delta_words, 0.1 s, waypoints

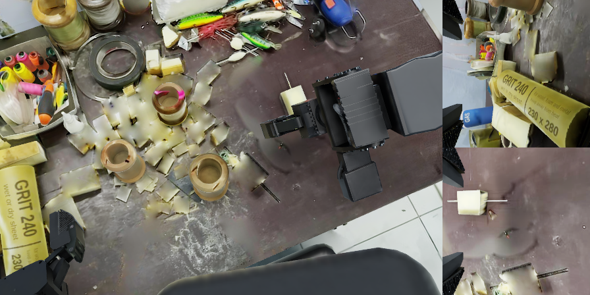R 134 712 272, -14 94 31, -93 -2 -35, 82. L -289 617 68, -39 57 72, -88 -1 -48, 82. Camera 784, 0 96 29, 100 0 0

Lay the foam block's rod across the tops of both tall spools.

R right 10 down 2 away 30 tipnear 3 cw 3 tipright 2 L right 0 tipaway 0 close 1
